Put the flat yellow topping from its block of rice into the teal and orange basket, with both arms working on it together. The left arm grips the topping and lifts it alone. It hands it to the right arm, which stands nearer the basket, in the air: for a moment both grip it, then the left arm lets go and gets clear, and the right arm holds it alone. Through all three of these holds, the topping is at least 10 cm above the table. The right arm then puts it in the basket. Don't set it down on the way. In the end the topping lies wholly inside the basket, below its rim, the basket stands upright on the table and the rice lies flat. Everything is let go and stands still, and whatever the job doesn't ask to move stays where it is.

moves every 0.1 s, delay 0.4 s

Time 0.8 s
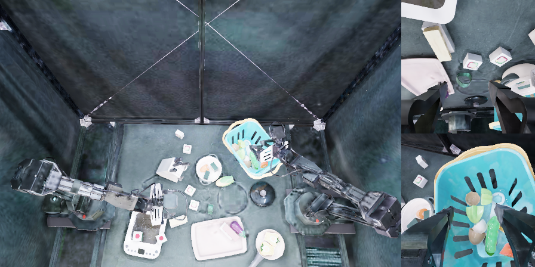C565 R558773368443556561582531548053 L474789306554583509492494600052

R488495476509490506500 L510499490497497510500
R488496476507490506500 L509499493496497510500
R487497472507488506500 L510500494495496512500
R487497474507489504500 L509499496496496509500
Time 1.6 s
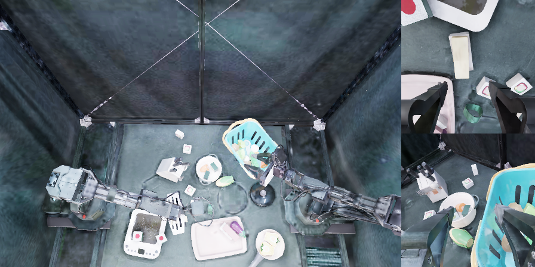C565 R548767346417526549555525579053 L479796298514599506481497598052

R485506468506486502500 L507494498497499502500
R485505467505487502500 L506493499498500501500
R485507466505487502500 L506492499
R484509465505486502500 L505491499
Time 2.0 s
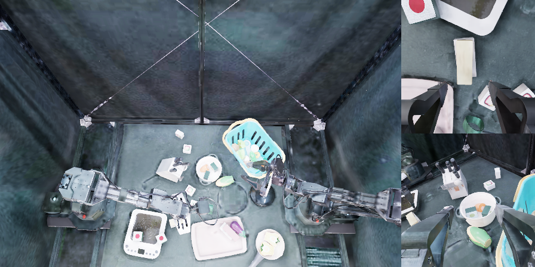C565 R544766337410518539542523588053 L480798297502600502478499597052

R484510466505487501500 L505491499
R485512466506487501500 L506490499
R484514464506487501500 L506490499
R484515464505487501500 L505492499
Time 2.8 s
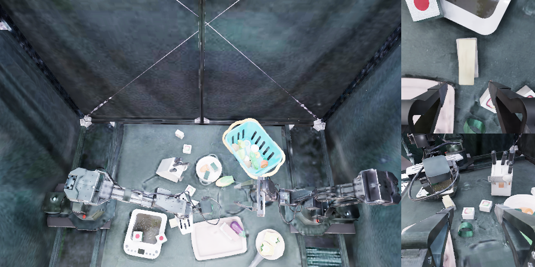C565 R533772312401511507508511599053 L481799296497600499476500597052

R491507484503495502500
R493505488503496502500
R494503491502497502500
R495503493502498502500
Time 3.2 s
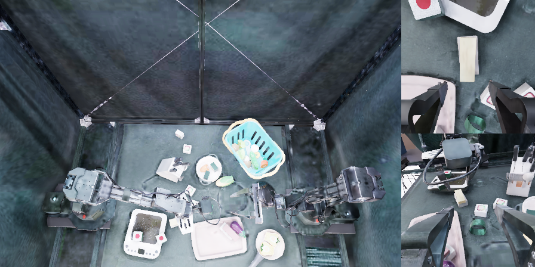C565 R530776304401510498499506600053 L481798296499600499477500597052

R496503494
R496504494502498501500
R496503494502498501500
R496503494
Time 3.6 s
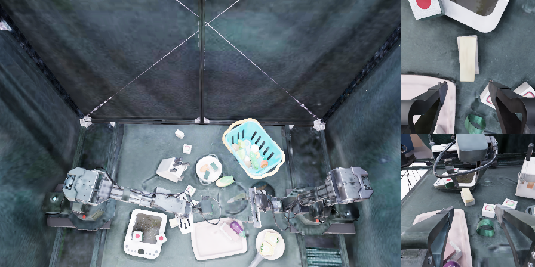C565 R528779300401509493494503600053 L481797296499600499477500597052

R496501496501499502500
R497499497
R498498500
R499498500
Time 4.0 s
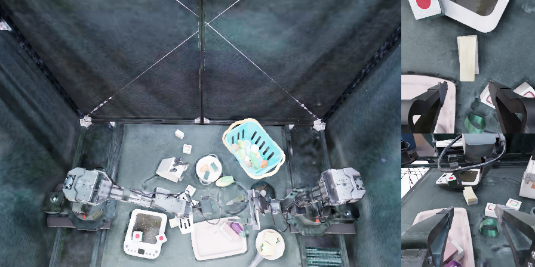C565 R527781298401509492492501600053 L481797296499600499477500597052

R499498500
R499498500
hold
hold
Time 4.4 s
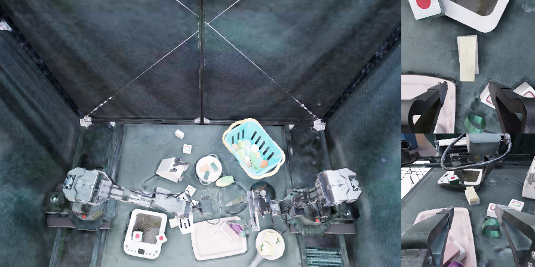C565 R526782297401509491491501600053 L481797296499600499477500597052

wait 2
L499505499
L498509498500501500500
L497517498500502501495
L495523498500502502495
L494523498500502502500
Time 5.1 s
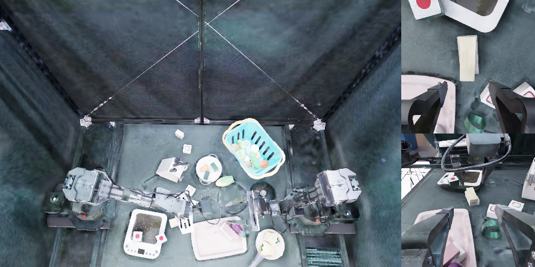C565 R526781297401508491491500600053 L482797296499600499477501597052

L494522498
L495520499
L494519499500501503500
L494517498
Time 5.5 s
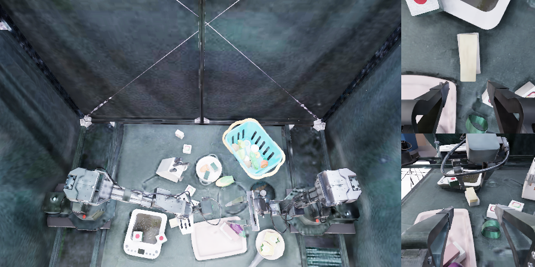C565 R526781297401508491491500600053 L482800296501600499478501598048

L494516499
L494516499
L494517499
L494515499
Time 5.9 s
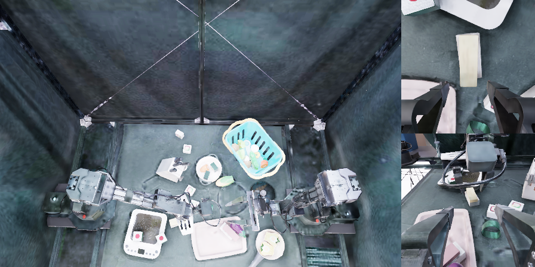C565 R526781297401508491491500600053 L482804296501600499479501598048

L494512499
L494510499
L494509499
L494509499
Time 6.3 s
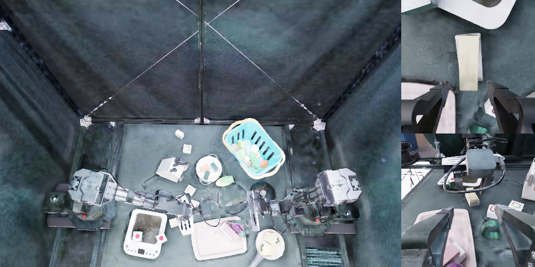C565 R526781297401508491491500600053 L482807296501600499479501598048

L495506499
L497503499
L498502499
hold
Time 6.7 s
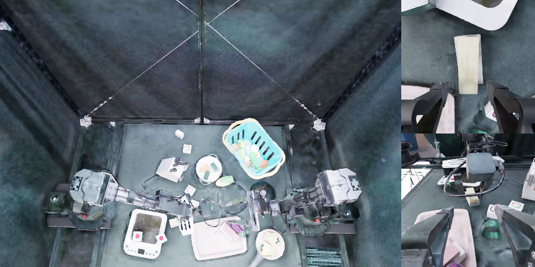C565 R526781297401508491491500600053 L482809296500600499479501598048

hold
hold
hold
L501500500500500500467
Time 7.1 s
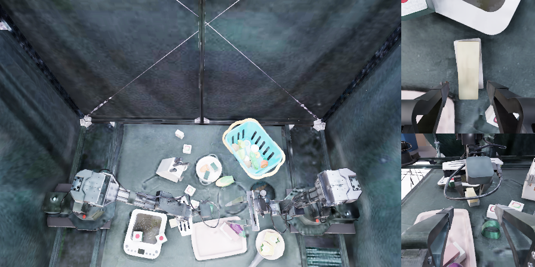C565 R526781297401508491491500600053 L481810296499600499479501598048

L501500500500500500467
L500500500500500500480
L500499500500500500489
L500499500500500500489
L500500500500500500489
hold
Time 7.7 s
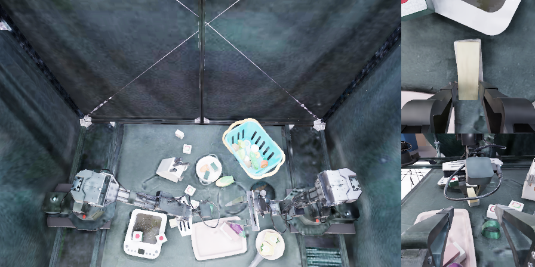C565 R526781297401508491491500600053 L481810296499600499479501598026

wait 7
L500494500500500497490
L501487500499501495490
L503479500498502488490
L504473500497502482490
L506471501496503478490
L506470501496503477490
L507470502497502477490
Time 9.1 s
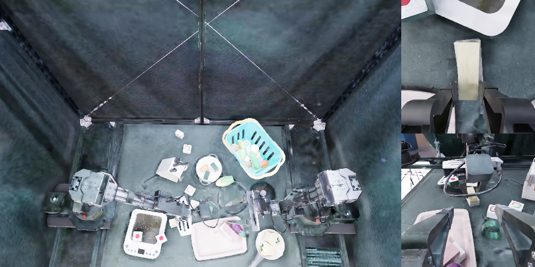C565 R526781297401508491491500600053 L481808296502600498480502598026

L508471503497502477490
L509472504498502477490
L510471506498501476490
L511472506499501476490
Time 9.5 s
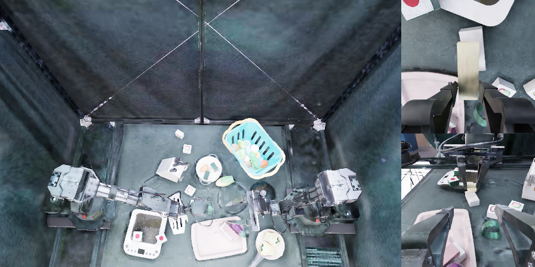C565 R526781297401508491491500600053 L482799295526596494486510598026

L512472506499501476490
R499499501 L514473506500501476490
R499498501 L515474507500501476490
R497496502500501501500 L516474508501500477490
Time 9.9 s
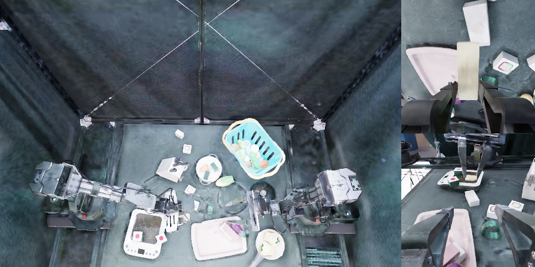C565 R526781297401508491491500600053 L485790295551585490492516598026

R496494503500502502500 L516475509501499477490
R495493505500503503500 L518476508502499477490
R495491504500503503500 L519476508503499476490
R494490504500504503500 L521478510503498476490
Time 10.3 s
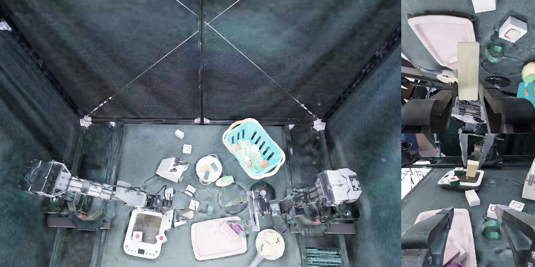C565 R526781297401508491491500600053 L489782296571570488499517599026

R493489504501504504500 L522483510504498478490
R494490503500503503500 L523487511505498479490
R495491503500502503500 L521490510505497481490
R496493501 L517494509504498485490
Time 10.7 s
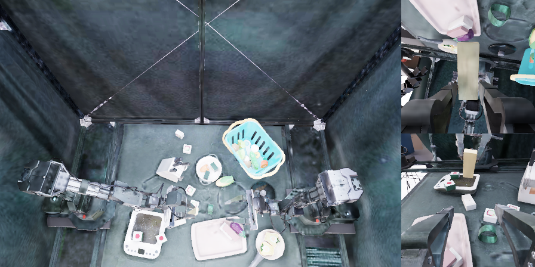C565 R525779298400506494494500600053 L495773298588547489504515599026

R497494501500501502500 L514497508504498489490
R497495501 L513497507503498490490
R497496500 L513496507503497491490
R498496500500501501500 L512494507502497491490
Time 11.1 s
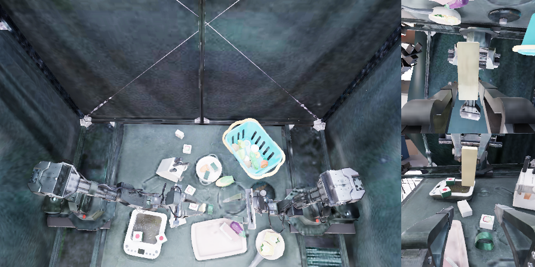C565 R523776300400502498498500600053 L503767300597521493505507600026

R498496500 L511494506502498492490
R498496500 L511494505502498492490
R498496499500501501500 L511495506503498492490
R498497500 L509496505502498494490
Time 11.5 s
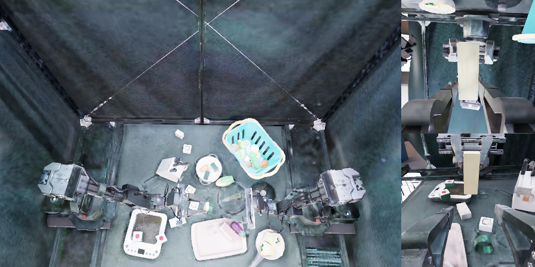C565 R522775301400501499499500600053 L506767302599511496504503600026

R498498499 L507497505501499496490
R499498498 L505496504
R499499498 L503497504
R499499498 L503496504
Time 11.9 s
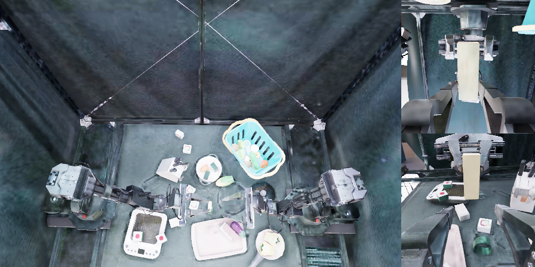C565 R522775301400501501501500600053 L509766302600504497503500600026

L503496504
L503498504
L502498503
L501498501
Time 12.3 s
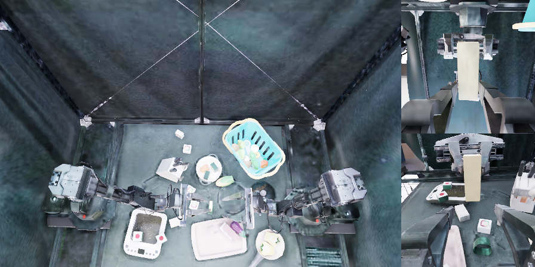C565 R522774301400501501501500600053 L510766303600502497503499600026

hold
hold
hold
R496500501
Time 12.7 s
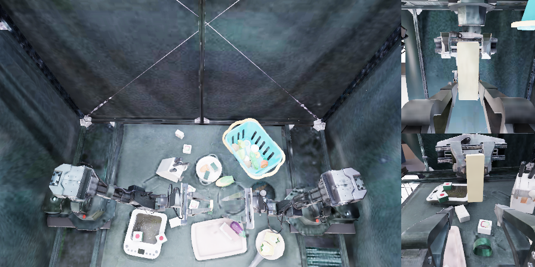C565 R522774301400500501501500600053 L510765303600501498502499600026

R492499503500499501500
R486500505
R484499508
R486499508
R488500506
R489501505
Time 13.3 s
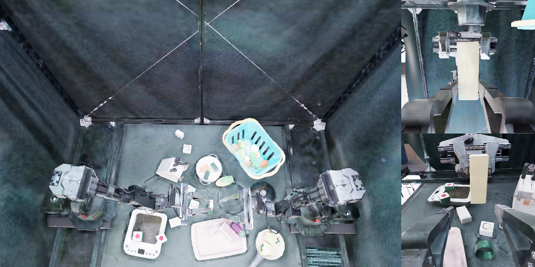C565 R520774300400500499499499600053 L510765303600501498502499600026

R490500505
R491500505
R493500505
R493500505
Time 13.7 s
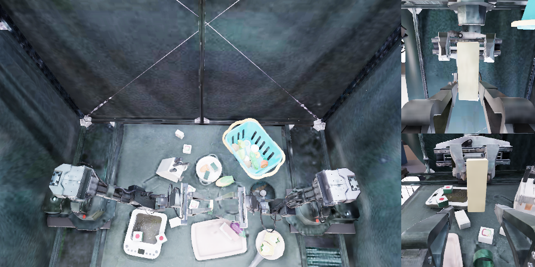C565 R515774301400499499499499600053 L510765303600501498502499600026

R492500505
R494501504
R497500504499500500492
R499499505499500500492
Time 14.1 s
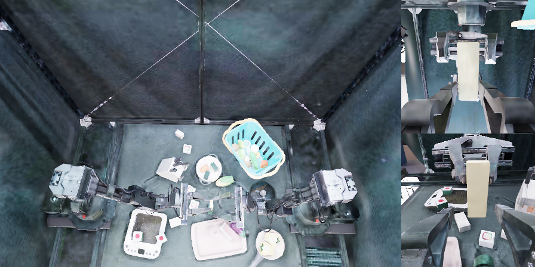C565 R512774301400499499499499600053 L510765303600501498502499600026

R499499505499501500495
R499499505
R500499504
R500499504
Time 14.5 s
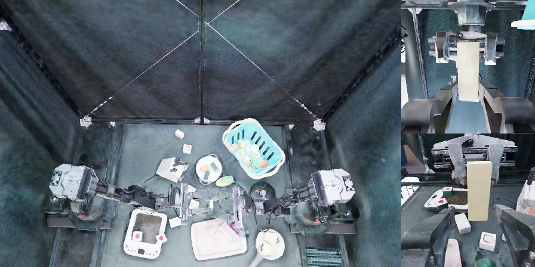C565 R510774301400499498498499600050 L510765303600501498502499600026

R500499503500501500469
R500500502500500500469
R500499501500500501482
R500499500500500501489
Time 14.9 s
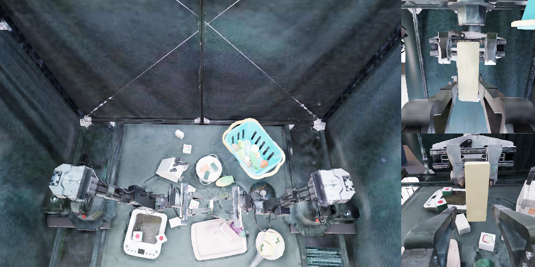C565 R510774302400499499499500600045 L510765303600501498502499600026

R500499500500500501489
R500499500500500500489
hold
hold
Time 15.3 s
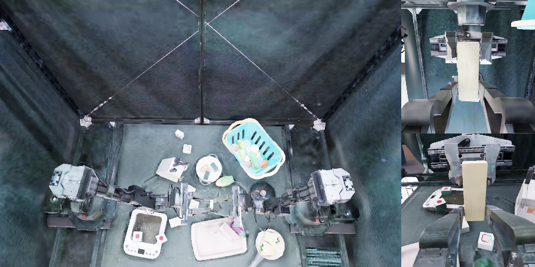C565 R510774302400500499499500600026 L510765304600501498502499600026

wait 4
L500500500500500500519
L500501500500500501519
L500500500500500500514
hold
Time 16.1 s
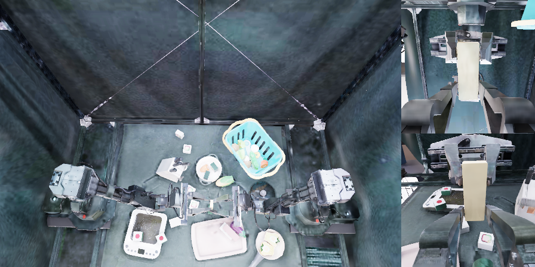C565 R510774302400500499499500600026 L510765304600501498502499600026

hold
hold
hold
R502500503503501498490 L493500500
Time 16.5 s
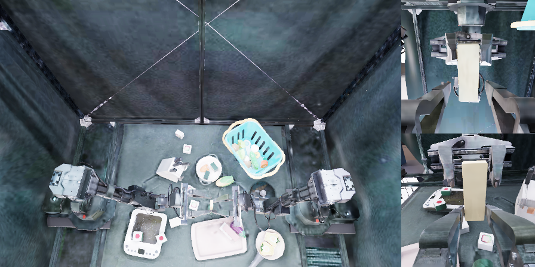C565 R510774302400500499499500600026 L510765304600501498502499600044

R504499506505501496490 L486499501
R511497514510503493490 L472499500500500502500
R516498520513504489490 L462500500500500505500
R514501515510503491490 L471501499500500504500
R517502519510504491490 L470501497500501507506
R522501524513505489490 L464502497501501510506
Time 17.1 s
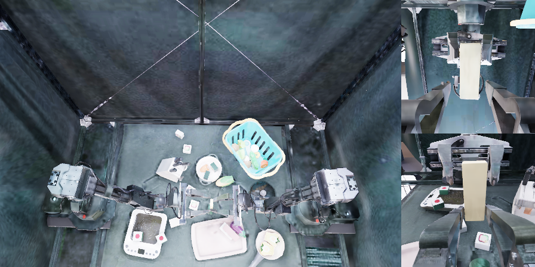C565 R510773304400502500500496600026 L508765304600501498502499600044

R519501521510504490490 L468503496501501509500
R520502523509505490490 L470504496501501509500
R523503527511506489490 L468505497501501510500
R522503526510505489490 L471504498500501509500
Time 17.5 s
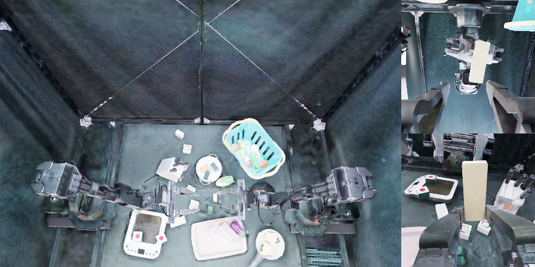C565 R515771310401512506504481598026 L497762305600506499501500600048

R523504528509506489490 L477506497500501508500
R525505529510506488490 L483507497501501507500
R524504527510506488490 L486507496501501505500
R524505528509507487490 L491509496500501504500
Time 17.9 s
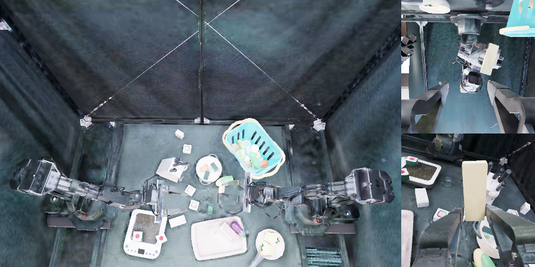C565 R521770318403520513507469595026 L488761305599513499501500600049

R525505530508507486490 L495510496500501504500
R521504528506507488490 L497510497501501503500
R521503530506507487490 L498509497501501503500
R521502531506507485490 L499509497501501503500
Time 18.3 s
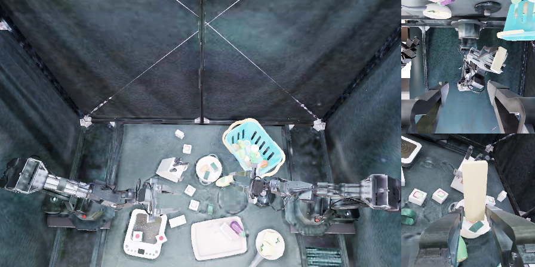C565 R530769329408530525509454589026 L481759305598518499501500600049

R519501527505506487490 L499509497501502502500
R519502527504505485490 L499508497
R520504529503505483490 L499505499
R516504524502504486490 L500503500
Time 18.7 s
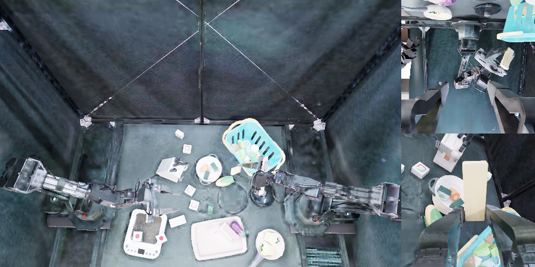C565 R537769338415539534509446584026 L481759305598519499500501600049

R517505524500504485490
R519506526499503481490
R521509530496503478490
R520511528495502477490
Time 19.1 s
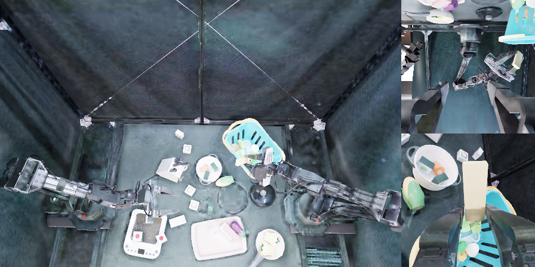C565 R546770349427553544503439579026 L480761304598521498502500600049

R518513524492500477490
R516514522491498477490
R514514519490497479490
R512515517489495480490
